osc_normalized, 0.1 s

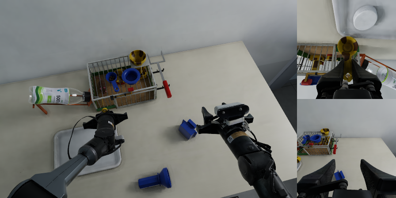R 305 -304 258, 89 -1 -46, 0 -100 1, 62. L 445 54 84, 73 3 -68, -4 100 0, 18. Camera 68 -40 864, 46 -10 -88, -21 -98 0

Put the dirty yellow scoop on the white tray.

[0.000, 0.000, 0.000, 0.000, 0.000, 0.000, -0.24, 0.001, -0.002, -0.002, 0.000, 0.000, 0.000, 0.91]
